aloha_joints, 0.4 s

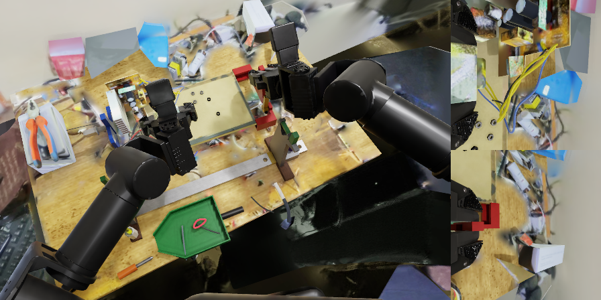R joints -56 -40 59 -87 -85 35 -39, 655 -179 131, 75 9 -66, 13 -99 2, 12. L joints 140 161 131 -85 72 27 61, 619 84 81, 76 10 -64, 14 -99 2, 65. Camera 157 24 823, 40 -9 -91, -21 -98 0
[2.450, 2.814, 2.280, -1.480, 1.249, 0.468, 1.062, 0.79, -0.970, -0.697, 1.036, -1.516, -1.478, 0.613, -0.682, 0.15]

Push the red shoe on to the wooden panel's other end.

[2.450, 2.816, 2.280, -1.480, 1.250, 0.469, 1.061, 0.30, -0.971, -0.673, 1.035, -1.525, -1.487, 0.614, -0.701, 0.00]
